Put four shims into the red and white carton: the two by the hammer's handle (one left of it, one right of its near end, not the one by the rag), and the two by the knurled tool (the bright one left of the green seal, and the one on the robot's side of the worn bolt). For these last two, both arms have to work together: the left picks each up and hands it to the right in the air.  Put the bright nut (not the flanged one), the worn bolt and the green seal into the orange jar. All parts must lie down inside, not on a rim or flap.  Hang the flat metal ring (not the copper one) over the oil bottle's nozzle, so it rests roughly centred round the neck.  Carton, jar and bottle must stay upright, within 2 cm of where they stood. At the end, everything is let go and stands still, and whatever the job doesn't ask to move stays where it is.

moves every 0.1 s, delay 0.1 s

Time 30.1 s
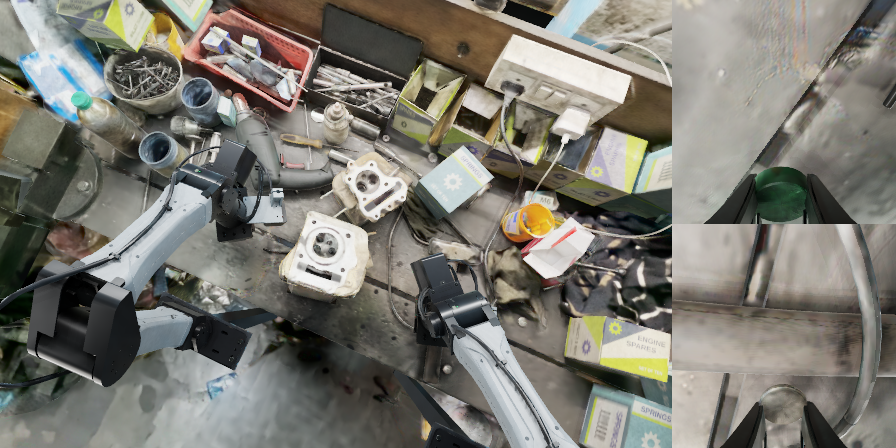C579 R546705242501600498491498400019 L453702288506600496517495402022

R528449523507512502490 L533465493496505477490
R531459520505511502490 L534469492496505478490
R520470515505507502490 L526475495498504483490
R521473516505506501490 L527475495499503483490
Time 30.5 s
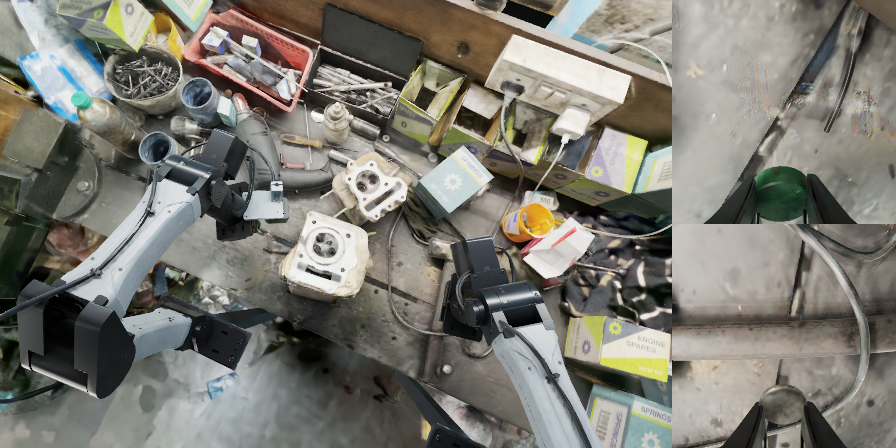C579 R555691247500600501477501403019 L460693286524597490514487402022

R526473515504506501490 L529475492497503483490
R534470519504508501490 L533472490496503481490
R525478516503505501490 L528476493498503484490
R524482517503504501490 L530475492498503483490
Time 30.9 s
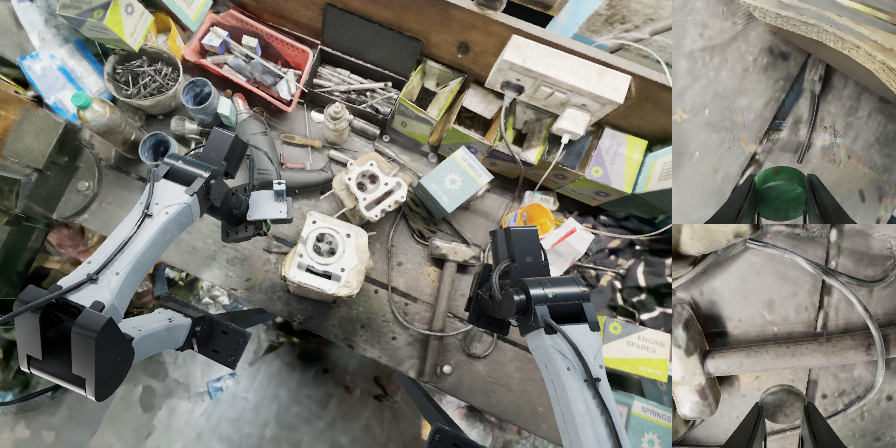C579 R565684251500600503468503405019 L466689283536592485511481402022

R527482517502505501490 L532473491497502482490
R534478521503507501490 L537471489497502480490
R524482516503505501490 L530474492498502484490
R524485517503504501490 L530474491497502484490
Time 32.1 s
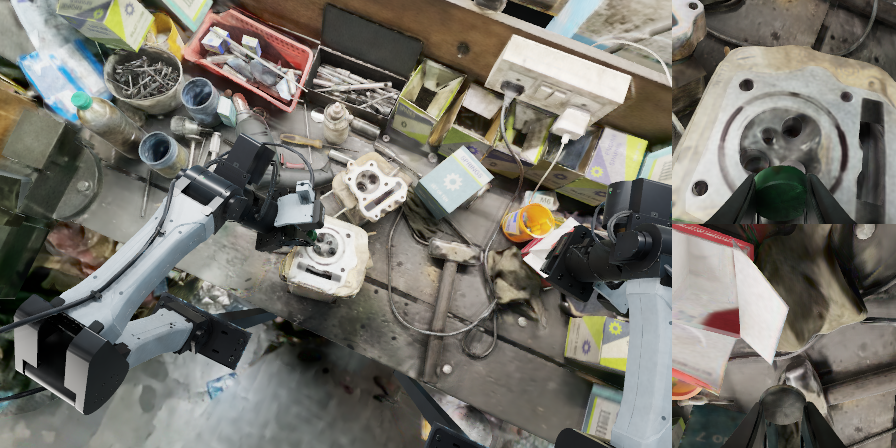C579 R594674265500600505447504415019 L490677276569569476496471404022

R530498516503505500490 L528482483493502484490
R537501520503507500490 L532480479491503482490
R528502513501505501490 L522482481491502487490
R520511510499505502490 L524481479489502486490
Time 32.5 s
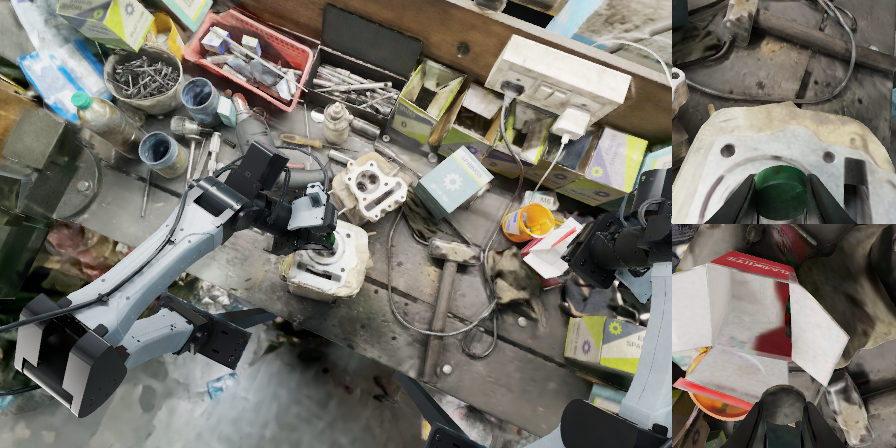C579 R605675270500600507441505420019 L499674274578557473490470405022

R515518509498505502490 L531480479490502483490
R512519509498505502490 L528481477489503485490
R509512505499505502490 L528483474485503486490
R505501504501504501490 L531483475486504484490
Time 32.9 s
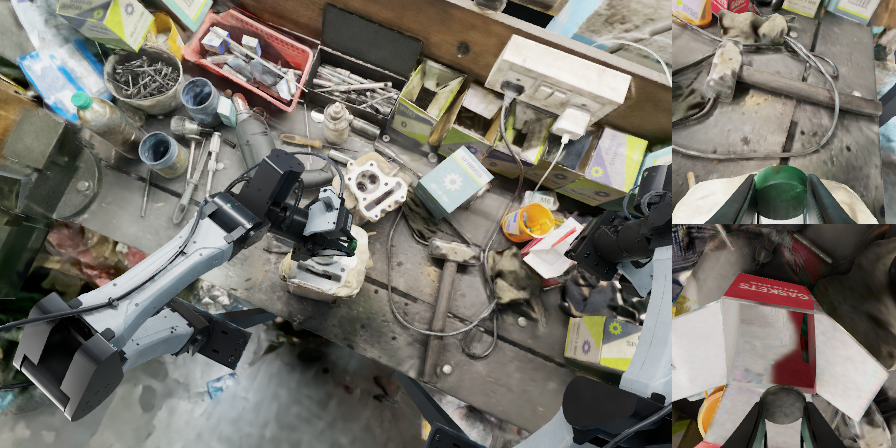C579 R609682272498600501438500422019 L509670271586542471483471406022

R503493504503503500490 L525487475485504488490
R502493504503502500490 L523494474482504492490
R502494504 L524499478483504492490
R502494503 L524502479483504494490
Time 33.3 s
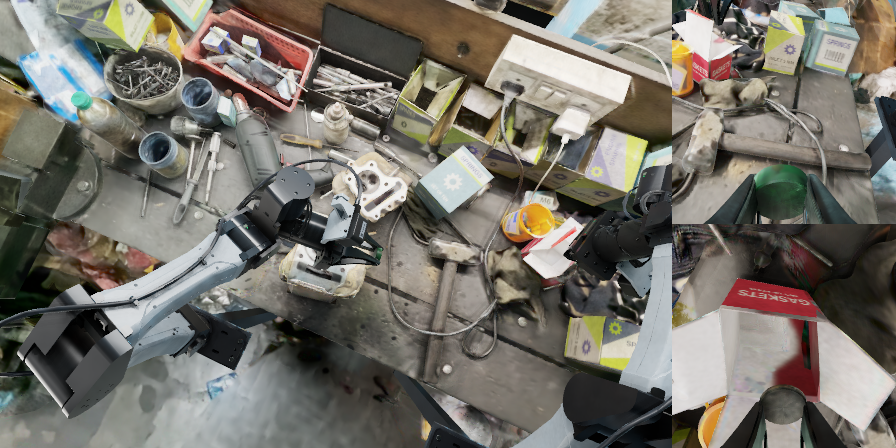C579 R609683272498600501437500423019 L520663266592521467473474407022

R502495503 L516507484484503499490
R502497501 L513507487486502500490
R501498501 L513504489490502499490
L513505491491502499490
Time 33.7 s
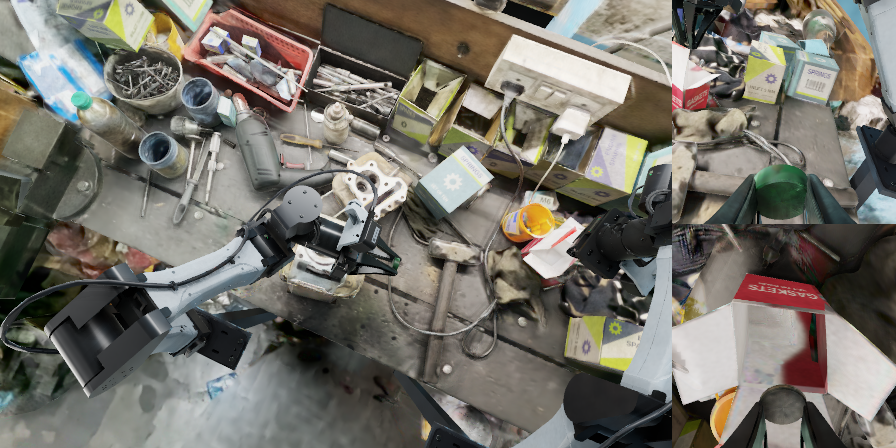C579 R610681273498600504436502423019 L526662262592509463467469411022

L511506493492501499490
L510506494494500500490
L509506494494500500490
L509504495496500499490
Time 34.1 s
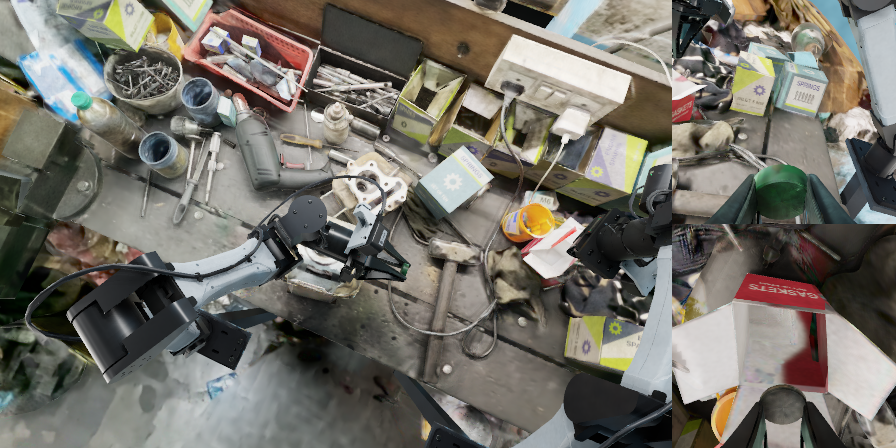C579 R610681273498600504436502424019 L530662260592503460464466413022

L509505496496499499490
L508505497496499500490
L506505498497499501490
L504504499497499501490
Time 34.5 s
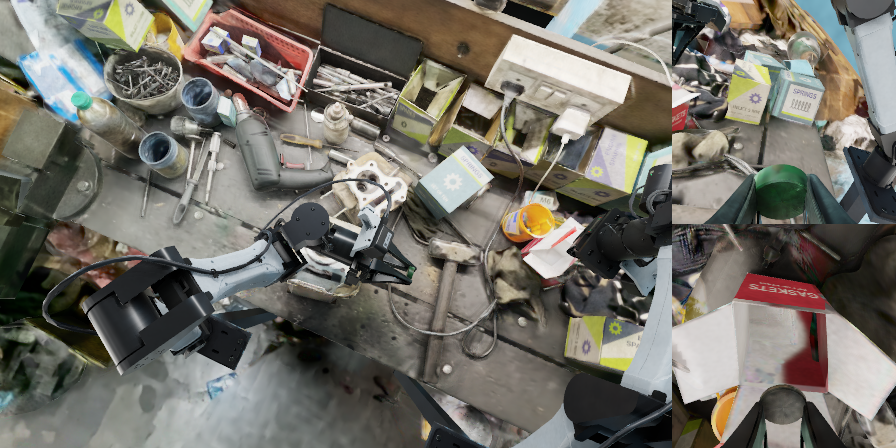C579 R610681273498600504436502424019 L532663259592500460463465414022

L503503499
L502503499
L502504499
L502504499
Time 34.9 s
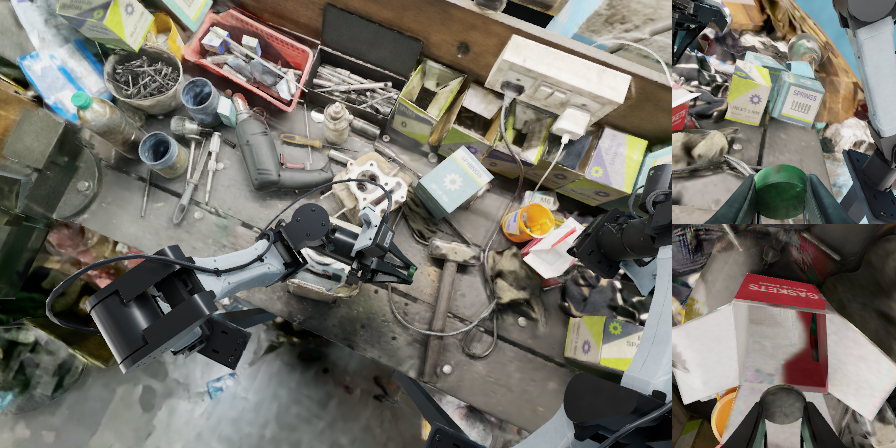C579 R610681273498600504436502424019 L532663259592499460463464414022

L502503499
L501502499
hold
hold
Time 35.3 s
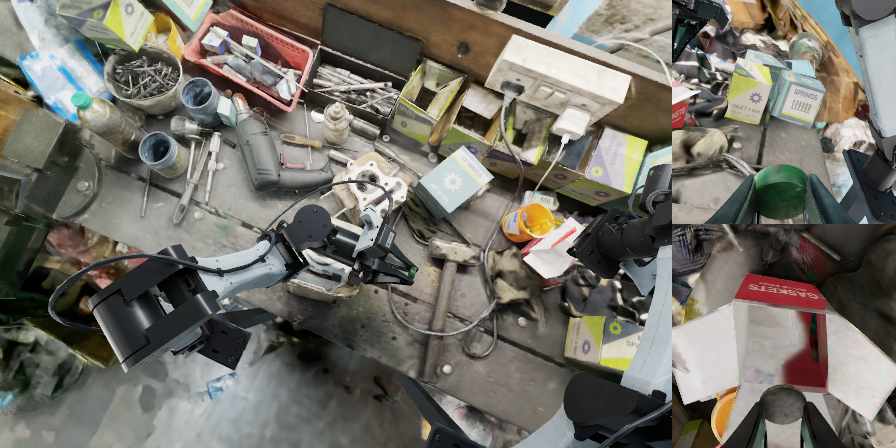C579 R610681273498600504436502424019 L533663259592500461463463415022

hold
R499509498
R499518497500501500490
R497528493
R496523492
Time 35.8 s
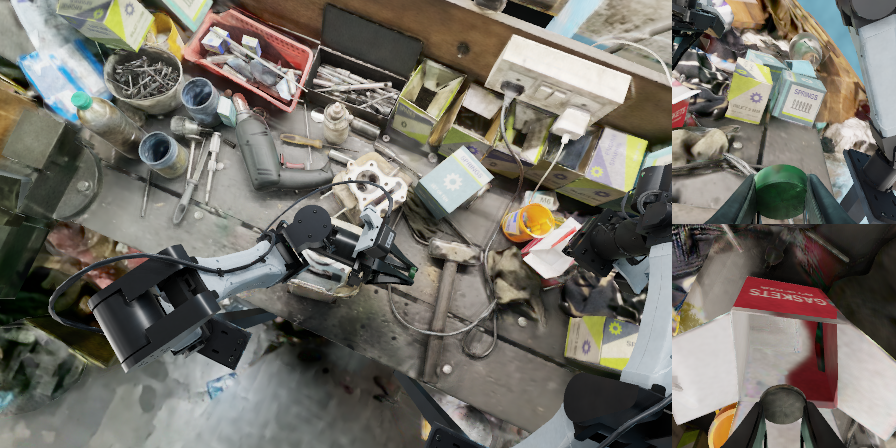C579 R610688274498600503435501424019 L533663259592500461464463415022

R496509493
R497501495
R497498497503501498490
R497498496502501498490
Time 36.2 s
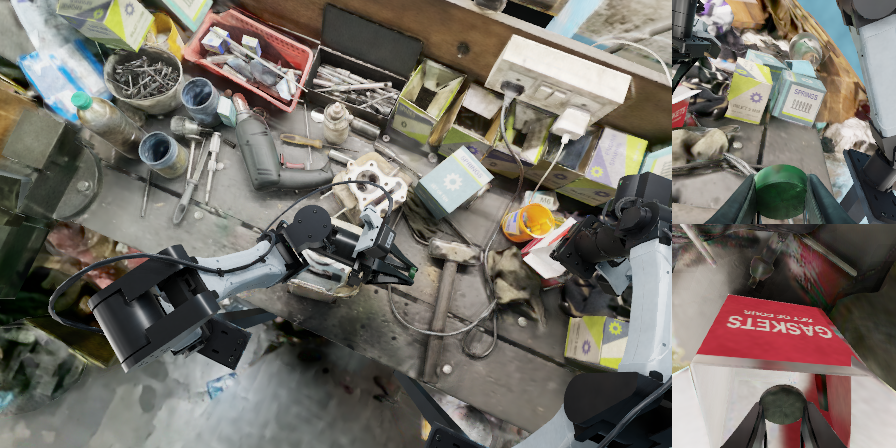C579 R610697273497600501435498424019 L533663258592500461464463415022

R497494495
R498490496
R498489497503500498490
R498489497503500498490
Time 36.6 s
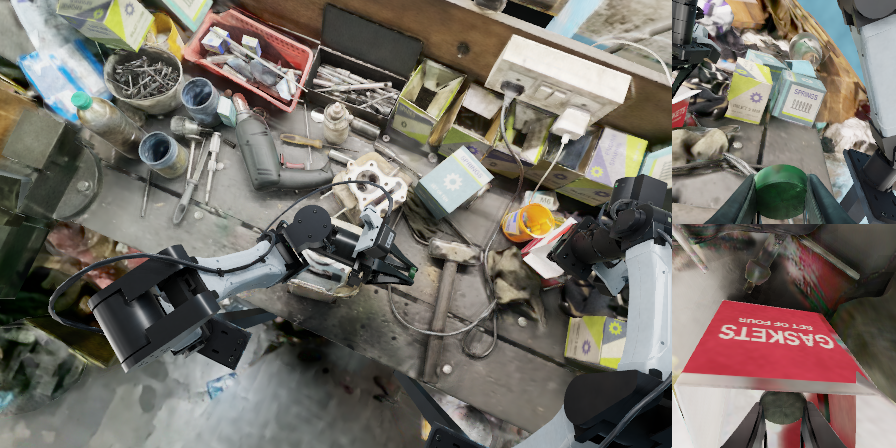C579 R610699272497600500435498424019 L533663258592500461464463415022

R498488497
R499487498
R500496499
R500506499
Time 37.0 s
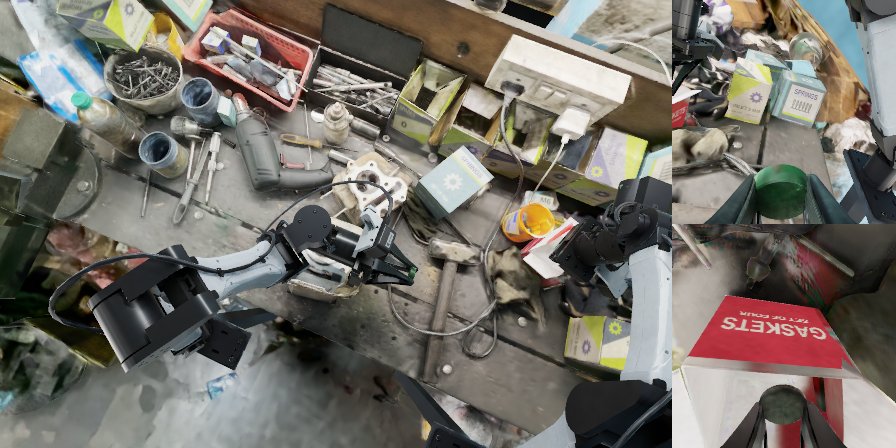C579 R610696272498600503434501425019 L533663258592500461464463415022

R500512499
R500513498
R500512499
R500513499
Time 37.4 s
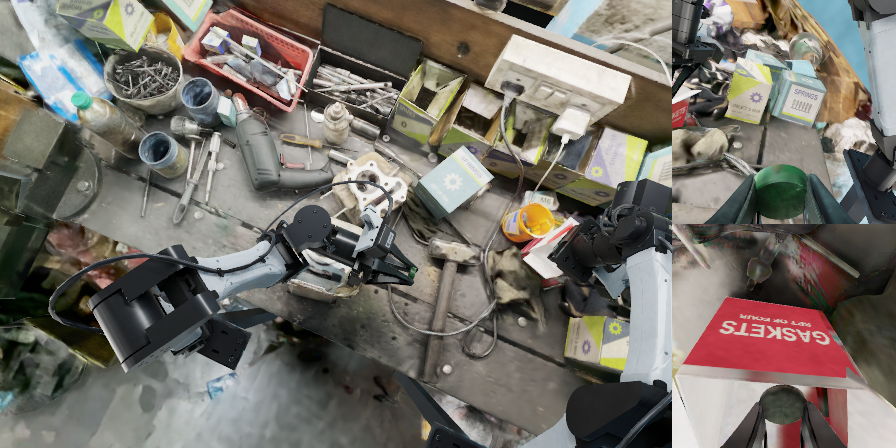C579 R610698272498600504434502425019 L533663258592500461464463415022

R500511499
R500509498
R500507498
R500506499
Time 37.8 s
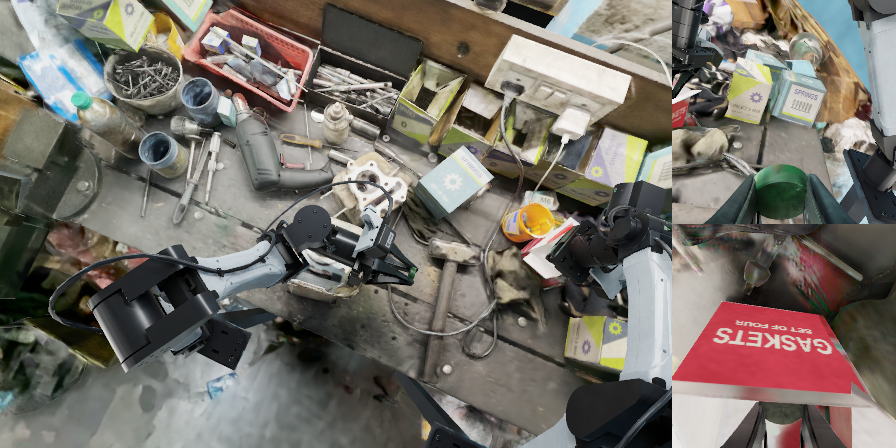C579 R609699272498600504434502425019 L533663258592500461464463415022

R500505499
R500505499
R500504499
R500504499
R499504500
R499504500
R499504500
R499504500
R499504500
R499504500
R499503500
R499503500
R499503500
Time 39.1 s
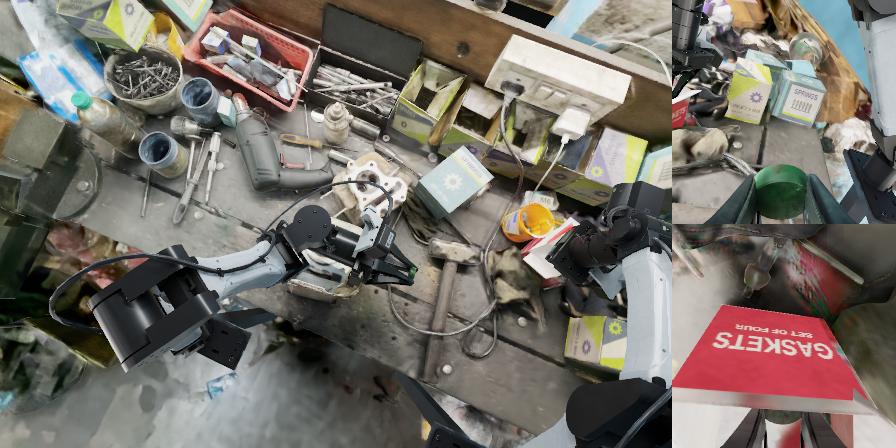C579 R610700272499600504434502425019 L533663258592500461464463415022

hold
hold
hold
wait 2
R500500500500500500514
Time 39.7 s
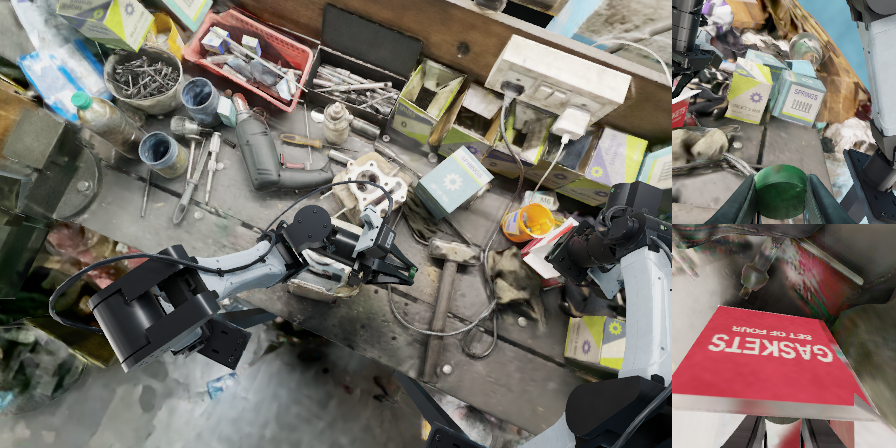C579 R610701272498600503434501425019 L533663258592500461464463415022

R500500500500500501508
hold
hold
hold
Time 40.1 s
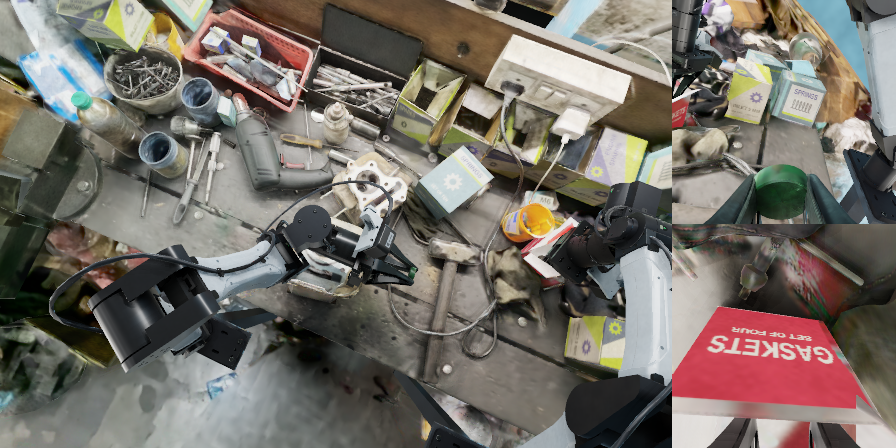C579 R609701272498600503434501425026 L533663258592500461464463415022

hold
hold
R503480505502500499500
R505462510504500499500
R506449512507499499500
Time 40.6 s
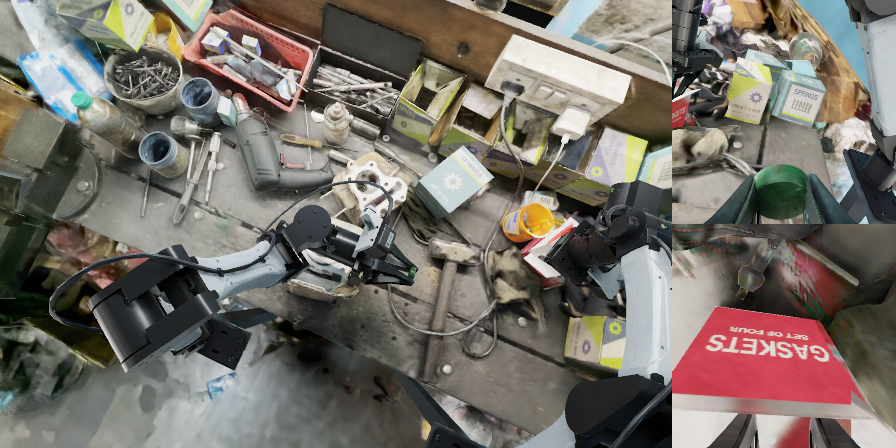C579 R609699272498600502434500425026 L533663258592500461464463415022

R505448510509498499500
R500457504512493502514
R495460501517488505514
R488458495521485507507
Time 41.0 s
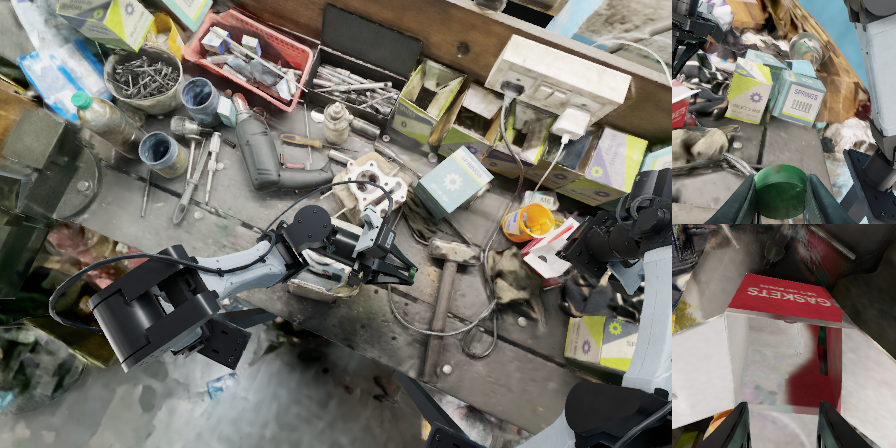C579 R609688274497600507437504423036 L533663258592500461464463415022

R483455490524483507500
R475460487524482508500
R470467485523481509500
R467474484522481509500
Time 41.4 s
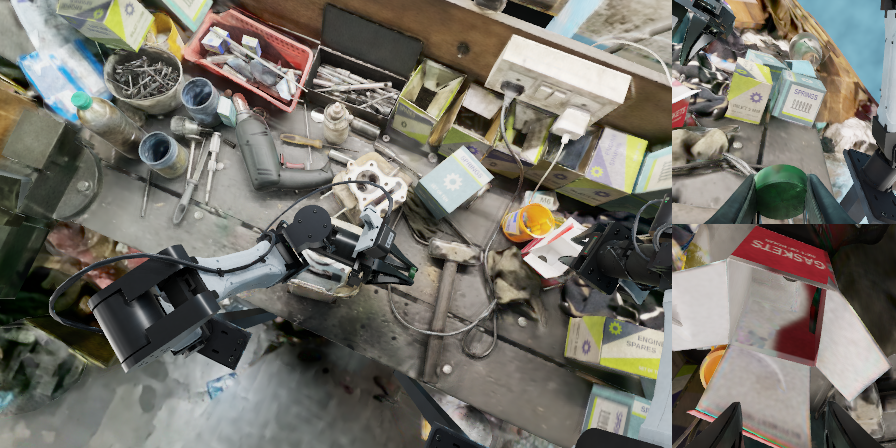C579 R605679272488596527447517417040 L533663258592500461464463415022

R466476484523481509500
R464477484523481509500
R463478484524481509500
R463479485524481509500
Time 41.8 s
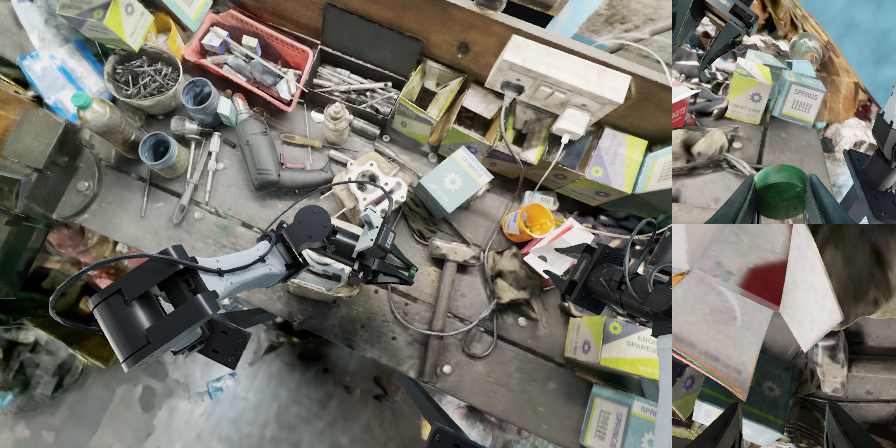C579 R595675267474587542459529413040 L533663258592500461464463415022

R463480485524482510500
R463479486524482509500
R463479487525482509500
R463478488525482509500
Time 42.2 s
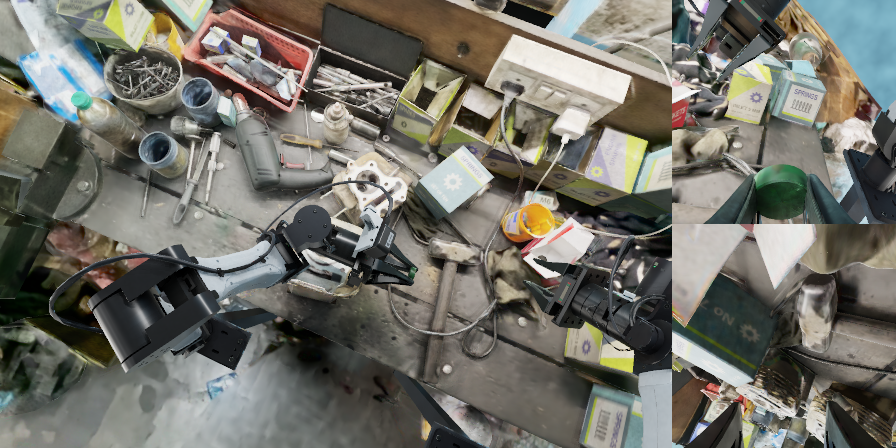C579 R584673264459574553470544415040 L533663258592500461464463415022

R462479487525482509500
R461480487525482509500
R460480487525482509500
R459481487525481510500
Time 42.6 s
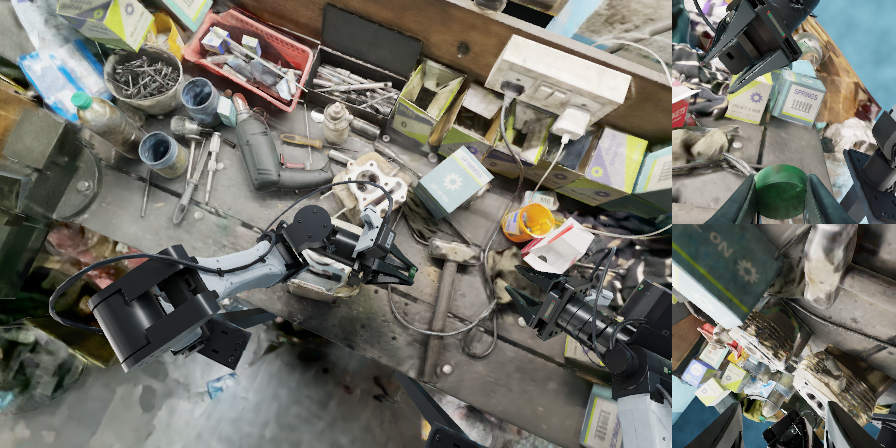C579 R574671261445558561478560423040 L533663258592500461464463415022

R457481487524480510500
R457482486524481510500
R457482486524481510500
R457483485522481511500
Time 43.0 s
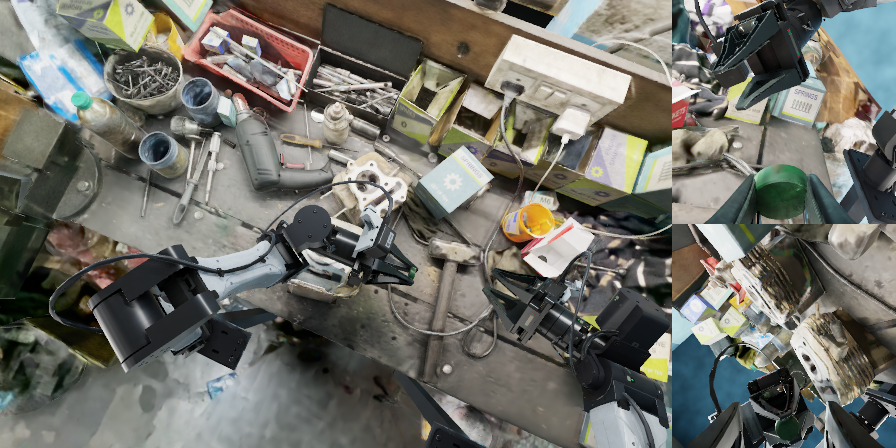C579 R563668260432538562485576437040 L533663258592500461464463415022

R458485485520481512500
R458487486518482512500
R459490486515482512500
R460495488511481513500
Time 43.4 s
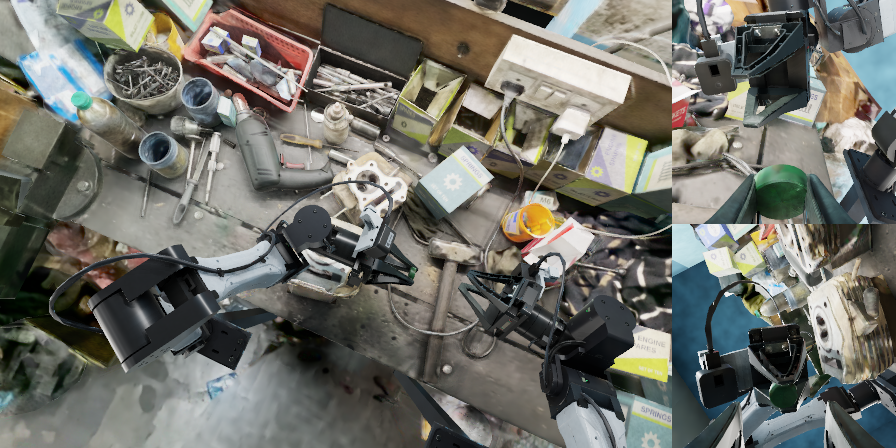C579 R551664260420516557490592462040 L533663258592500461464463415022

R463502491506482513500
R474506490496486511500
R478508492489491509500
R481502496493494505500
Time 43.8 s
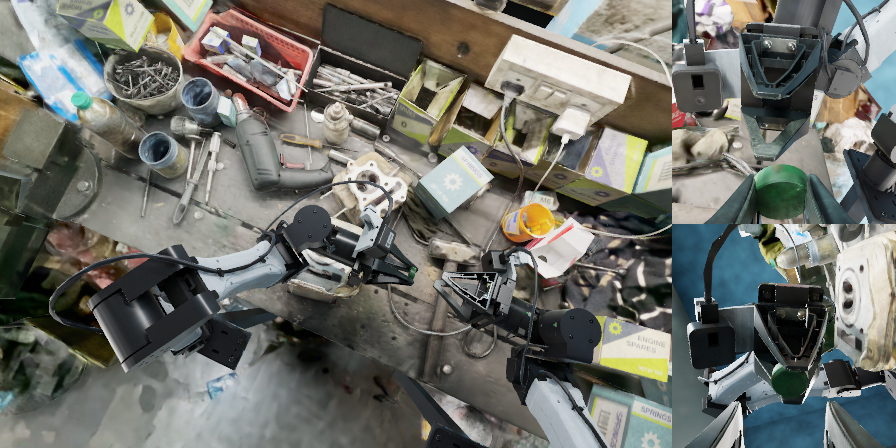C579 R540662260411500545487596475040 L533663258592500461464463415022

R481500499497496503500
R485500501499498502500
R491498502
R496497502
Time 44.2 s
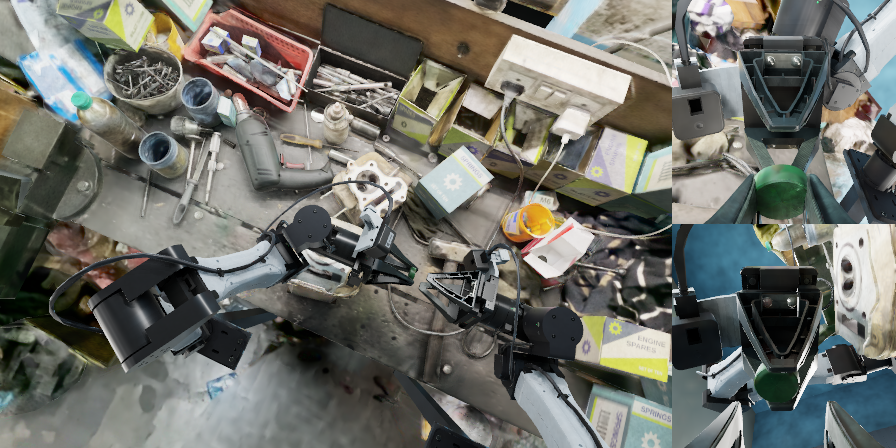C579 R534663259408499540486594470040 L533663258592500461464463415022

R499496502
R499496501
R499496501
R499496500
